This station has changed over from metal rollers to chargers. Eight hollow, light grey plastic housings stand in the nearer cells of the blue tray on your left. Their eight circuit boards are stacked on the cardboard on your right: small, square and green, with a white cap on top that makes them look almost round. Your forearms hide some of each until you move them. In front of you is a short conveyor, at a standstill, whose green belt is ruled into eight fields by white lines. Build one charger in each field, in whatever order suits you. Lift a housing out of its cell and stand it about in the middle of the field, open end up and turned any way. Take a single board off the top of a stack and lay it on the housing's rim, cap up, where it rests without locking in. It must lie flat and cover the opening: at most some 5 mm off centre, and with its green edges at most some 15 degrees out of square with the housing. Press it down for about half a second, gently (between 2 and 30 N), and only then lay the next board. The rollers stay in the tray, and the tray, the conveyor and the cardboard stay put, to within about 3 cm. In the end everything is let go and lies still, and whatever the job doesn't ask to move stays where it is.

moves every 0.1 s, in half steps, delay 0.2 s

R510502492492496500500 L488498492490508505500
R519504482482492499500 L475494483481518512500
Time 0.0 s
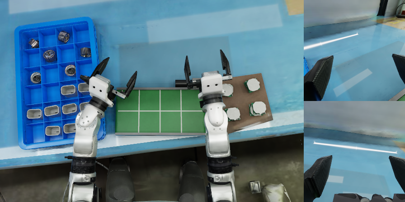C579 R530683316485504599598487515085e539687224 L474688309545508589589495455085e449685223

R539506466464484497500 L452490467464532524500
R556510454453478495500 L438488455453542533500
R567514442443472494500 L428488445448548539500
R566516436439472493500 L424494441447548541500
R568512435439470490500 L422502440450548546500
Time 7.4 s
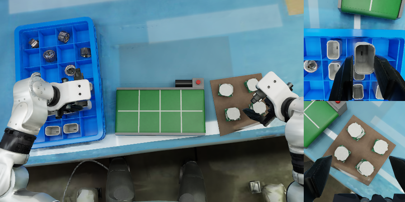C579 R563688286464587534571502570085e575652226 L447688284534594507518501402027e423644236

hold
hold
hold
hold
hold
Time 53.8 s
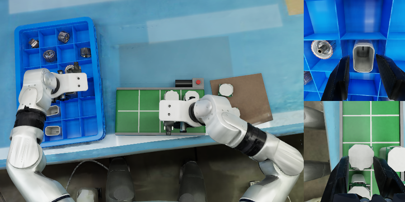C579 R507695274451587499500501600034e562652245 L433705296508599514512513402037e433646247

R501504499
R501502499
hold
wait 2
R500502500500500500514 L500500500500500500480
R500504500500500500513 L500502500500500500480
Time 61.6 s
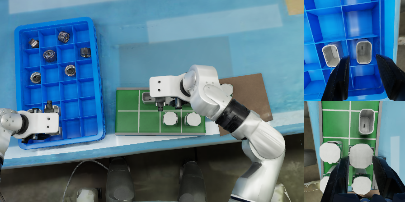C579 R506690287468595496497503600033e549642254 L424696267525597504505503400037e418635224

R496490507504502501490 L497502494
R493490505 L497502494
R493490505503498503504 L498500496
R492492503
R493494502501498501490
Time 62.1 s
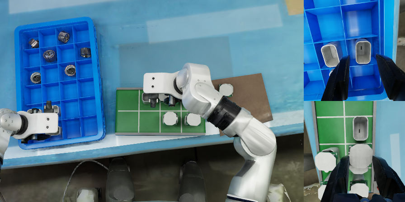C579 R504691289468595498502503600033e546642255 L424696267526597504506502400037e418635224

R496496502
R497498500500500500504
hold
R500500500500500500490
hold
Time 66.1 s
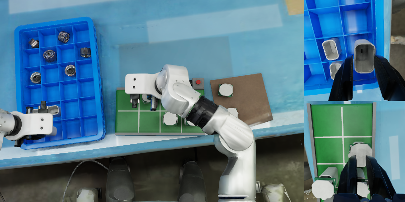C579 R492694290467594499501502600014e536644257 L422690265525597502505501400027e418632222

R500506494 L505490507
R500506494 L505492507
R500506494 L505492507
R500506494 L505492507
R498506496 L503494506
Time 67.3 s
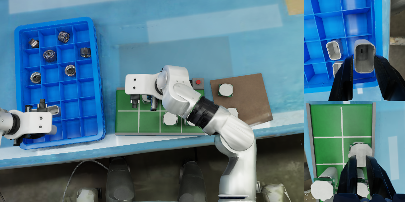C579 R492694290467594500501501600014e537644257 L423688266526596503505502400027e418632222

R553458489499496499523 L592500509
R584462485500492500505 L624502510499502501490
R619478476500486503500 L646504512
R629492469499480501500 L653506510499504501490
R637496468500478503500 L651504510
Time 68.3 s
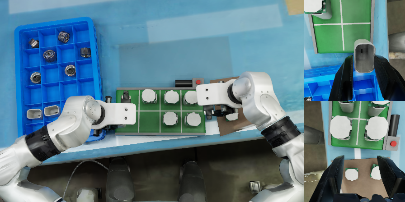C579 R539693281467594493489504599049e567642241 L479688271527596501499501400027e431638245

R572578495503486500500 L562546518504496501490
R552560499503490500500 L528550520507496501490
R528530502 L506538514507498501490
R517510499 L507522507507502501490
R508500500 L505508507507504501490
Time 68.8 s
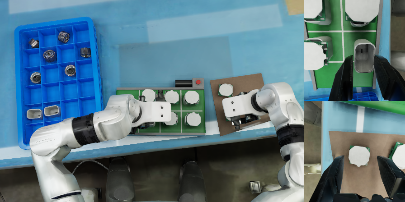C579 R553708279468594490480503598049e569649238 L492696272526597500503499400027e444646254

R506498500 L504504504506504500490
R506498500 L506502503
L506500503
L506500503
L506500503
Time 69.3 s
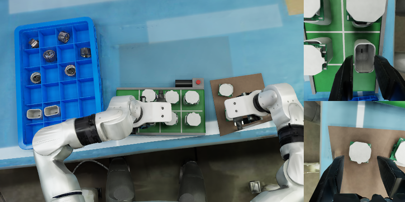C579 R554708279468594491479502598049e568650238 L492698273526597501503500400027e445647254

L504500501
hold
hold
hold
hold
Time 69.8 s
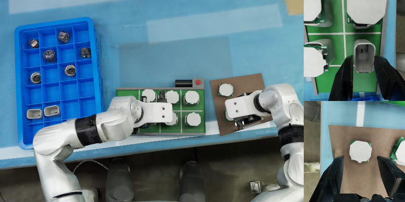C579 R554708279468594491479502598049e569650238 L492698273526597502502502400027e445648254

R494502500501508501500 L500500500499500501514
R490506502501516501500 L500498500499500501511
R490518502500514500500 L497484500500500500507
R492530500500506500500 L494468503
R496530499 L482458502
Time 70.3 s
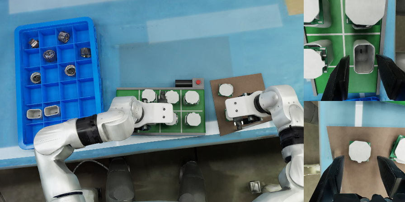C579 R554709279468594493484502599049e569649237 L493698273526597502501502400037e445647254

R501524499 L469452501499498501500
R501512499 L441466503499494501500
R501506499 L424480503499494501500
R500502497499500499477 L404494504496492502500
R500502497499500499477 L398500505497494503500
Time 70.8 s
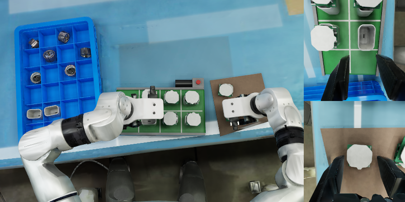C579 R553713279467594494486501599049e568651238 L484690275524597504504503400037e439641252

R501502499499500499487 L393502508497494503500
R501502499499500499493 L394502509499494504500
R501476499499500499493 L392502512500494503500
R499450499499500499493 L390502511500494503500
R470408497500504500490 L389502512500492503500
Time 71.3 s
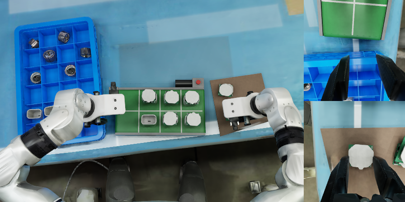C579 R553712279467594494487502599033e569650237 L461690276522597505511502401037e427637241

R440380497502506504490 L389502512499492504500
R399386489500508503504 L387510514499490504500
R369408483497508503500 L386518512499490504500
R347452477496510502490 L396526510500490503500
R342484478499512501490 L406528509500492503500
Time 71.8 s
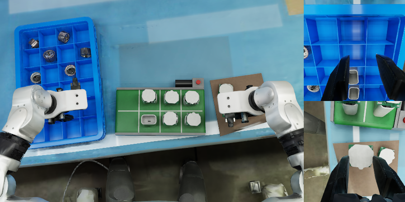C579 R543692279468595496490501600033e570641236 L438691279519598505516502401037e422637233

R345506477497512500504 L432524506499494501500
R352508481500512500500 L448518504499494501500
R388504490501510499490 L467508500499494501500
R420500495503510500490 L481504497
R462496503503508500504 L490502493
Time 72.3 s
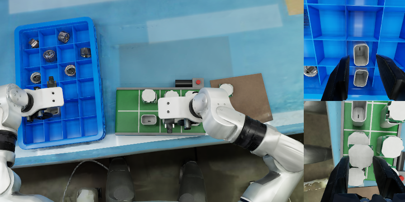C579 R509690274467594495495503600033e559641248 L423696281518598506519503402037e422640235

R482494505 L494502495
R496492507504502501490 L494502495
R493492505 L491502495
R493492505503500503504 L493500496
R494494503 L494500497
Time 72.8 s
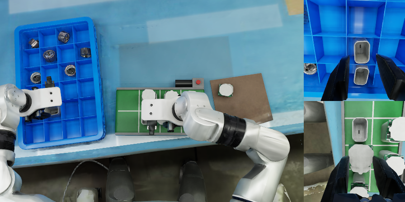C579 R503691273468595497500503600033e552643252 L422697281517598506520503402037e423641235

R496496502501500501490
hold
R500500500500500500504
hold
R500500500500498500490
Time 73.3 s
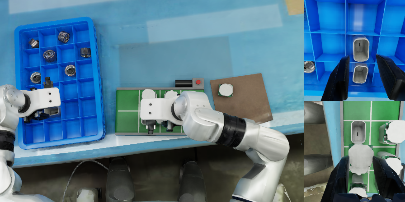C579 R502690274467594498500502600033e552643253 L421697281517598506521502402037e422641235

R490502499 L500508500
R483502498500500500504 L500518500
R469506499 L501526501
R462506500499502499490 L504532504
R460512499 L504530504
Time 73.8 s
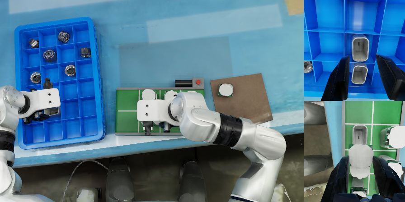C579 R499690273467594498499502600033e549644254 L421699280517598505522502402037e423642235

R469518501501502499504 L503526503
R483524501 L501518501
R492526500500504500490 L503514503
R502518504 L503508503
R502510504501502499504 L503506503
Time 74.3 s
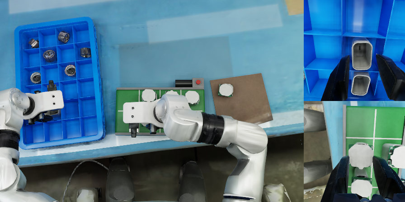C579 R492693272467594497498502600033e543646255 L421704280517598506522502402037e423644236

R503504503
R503502503
R501502501500500500490
R501502501
R501502501500500500504
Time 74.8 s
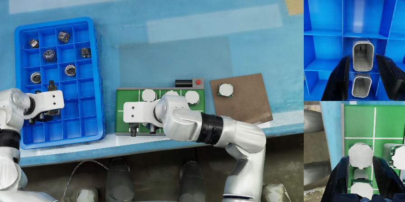C579 R492694273467594498499502600033e543648255 L421705281517598506522502402037e423645236

R503504500
R503502500499500499490
hold
R500500500500500500504
hold
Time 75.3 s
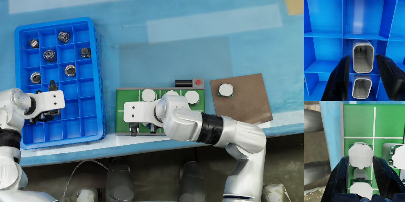C579 R492695273467595497499502600033e543648255 L421705281517598506521502402037e424645236

R499498501501500501490
R500500500500500500514 L500500500500500500481
R500502500500500500514 L500500500500500500481
R500494500500500500510 L500500500500500500489
R500484500 L500500500500500500492
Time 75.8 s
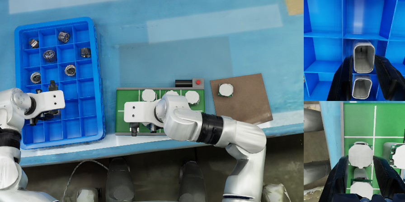C579 R492695273468595497499502600041e543648255 L421705281517598506521502402028e424645236

R500482500 L500490500500500500492
R500484497 L500480500500500500492
R497492497497500500467 L500458500
R496498499497500500467 L499438501
R496506499499500499480 L500428503
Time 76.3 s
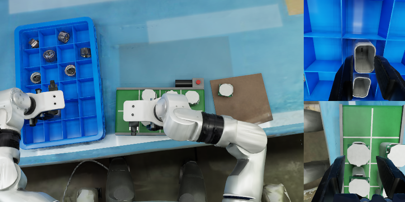C579 R492692274468595499499501600040e543646256 L421703280517598505521502402027e423644236

R497512497 L503426503
R501516496 L503442503
R505518494e507500498 L501458501
R504512496e507496498 L501478501
R502508491 L502486504
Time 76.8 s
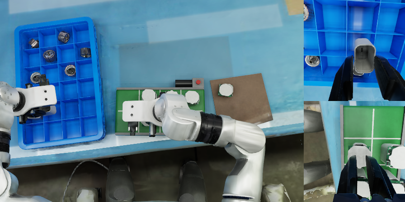C579 R492693274468595499499501600014e542647256 L421690281517598505521502402027e422638234

R502508491 L502490504
R502508491 L502492504
R502506491 L502492504
R501506493 L500492506
R501506493 L500494503
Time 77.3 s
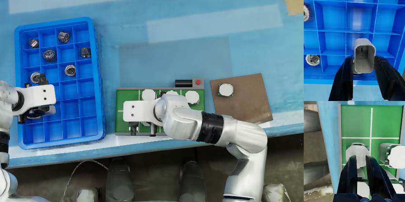C579 R492694274467595500499500600014e543646256 L421689280517598505521501402027e422637234

R501506493 L500496503
R503506494
R501506493
R501506493
R501506493
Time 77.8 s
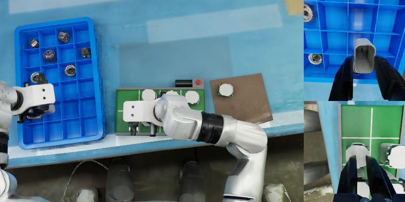C579 R492694274467595500499500600014e543646255 L421688281517598506521502402027e422637234

R507486495496504502535 L524500503
R513464498497506503535 L548500506500504500490
R542458514499528513523 L595500511500510500490
R559458530504548525505 L624502516500514500490
R583474540507566531500 L648504519499516501490
R585478543513570533500 L651504519499516501490
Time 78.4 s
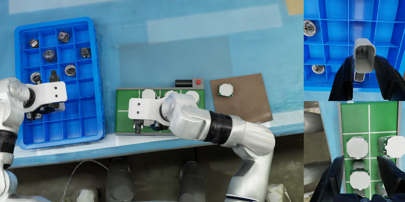C579 R497690275464593501509502600048e547646254 L432687283518598506518502402027e424637236

R589480548517574529500e570542442 L649504517500516503490
R592476551519574523500e555532442 L645504516500514503490
R591476548516574518500 L627520515500512503490
R591482548512574514500 L607536516500508503490
R599488549509576505500 L560550514
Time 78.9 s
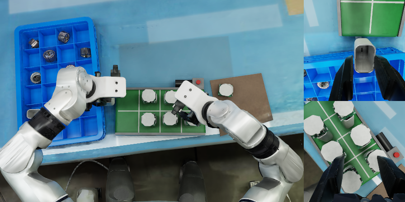C579 R518689283457584531560501580049e563656242 L467688287519598502503502400027e434639248

R601496546503574503500e511512483 L529552510
R594524537496574499500 L503540508
R584550533492576500500 L503524503
R563570525486574501500 L500510503
R558574523484572499500e483526498 L501506501
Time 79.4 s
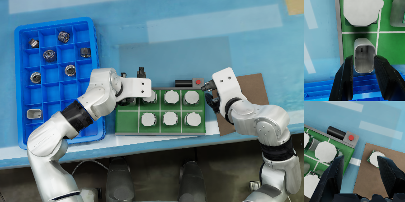C579 R539691293480583553593499536049e565662237 L478698288518598502502501400027e443644254

R543562515487556499500e483518504 L503504500
R534550507490542499500
R517528505494522500500
R511510502497510497500
R506502500
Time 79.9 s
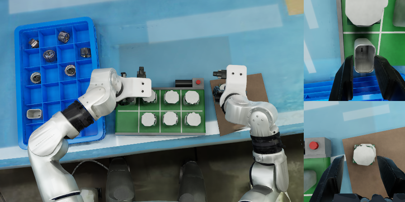C579 R548705296502588548600502492049e561667237 L478698289518598502502502400027e444645254

hold
R499498501
R499498501
R499496501
R499496501
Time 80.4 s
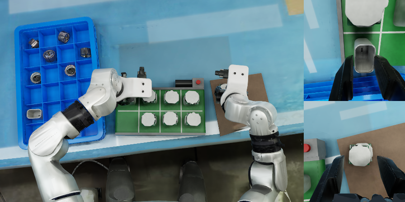C579 R549706296504588547600501490049e561668237 L478698289518598503502502400027e444645254

hold
hold
hold
R500516503 L499500499500500500514
R500530503 L499498499500500500511
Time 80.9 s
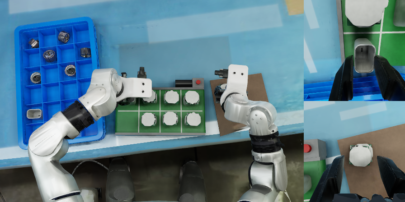C579 R549705296504588548600500491049e561668237 L478698289518598503501502400027e444645254

R503534503 L500488500500500500507
R504532498 L497476503
R501518499 L489460503
R503510497 L479450502
R500504497499502501477 L462456498500498503500
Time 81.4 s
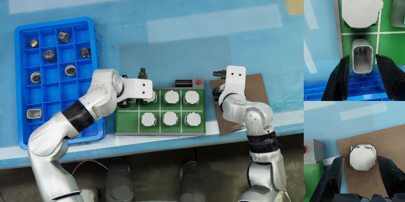C579 R549709297504587548600500491049e560669237 L478697288517598502500502400037e443644254

R501504496499502501477 L452468494500498503500
R501504496499502501487 L433480490500498506500
R503504497499502501493 L422488491502498507500
R500482497499496501493 L412494490502498510500
R500460497499490501493 L409496487502498510500
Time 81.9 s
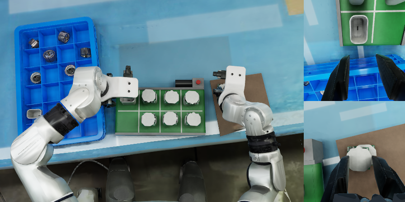C579 R549710297504587548600500491033e560668237 L467691287514599502502502400037e437639250

R489428498500466500490 L409496487502498510500
R474408498500446500490 L409496487500500508500
R449412491499430501504 L409496490499500510500
R426430481494426500500 L406496490501498511500
R410460477494424497490 L403496490501496511500
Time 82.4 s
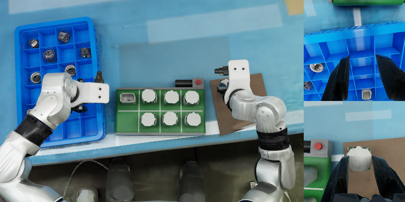C579 R545694298491587549599501517033e562660240 L446691284507600502502502400037e428637242

R404480477496426496490e493450523 L400496488502496510500
R401500480498426496504e491454522 L402500489502496510500
R397508482498428496500 L400504488502496510500
R392514482500426497490 L407514489501496511500
R393510484500426497490 L407520489502496510500
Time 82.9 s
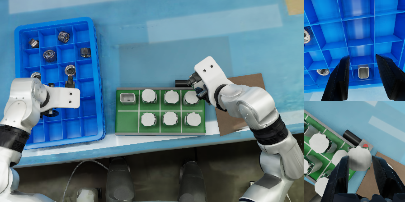C579 R523688294466587535574502568033e560649247 L426691281499600502503502400037e424636236

R396508486501426499504 L420520489502496510500
R396508489501428499500 L429518492502496507500
R405508492501432499490 L449512494502496507500
R411506494503434497490 L457510493500496506500
R433504499503450497504 L471502496
